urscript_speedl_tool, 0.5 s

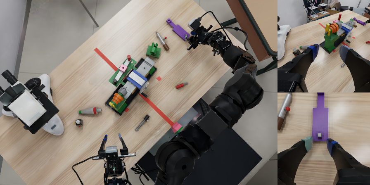R 246 1362 608, -46 77 44, 69 1 72, 31. L -102 1183 107, -8 26 96, 100 0 9, 44. Camera 1402, 0 97 23, 100 0 0

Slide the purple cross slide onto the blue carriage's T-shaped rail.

speedl(in_tool([0.000, 0.001, 0.020, 0.01, 0.00, 0.00]), a=5) # right
rq_move(255) # right
speedl(in_tool([0.000, 0.000, 0.000, 0.00, 0.00, 0.00]), a=5) # left
rq_move(143) # left
